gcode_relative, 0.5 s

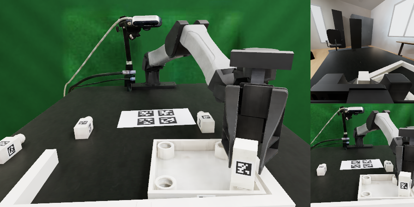R 703 115 64, 89 -45 -2, -45 -89 2, 35. Camera 982 -15 251, -95 2 -31, 3 100 -3

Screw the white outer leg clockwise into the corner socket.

G91 G1 X-41.6 Y29.6 Z26.1 A0.9 B3.2 C-0.2 S66.5
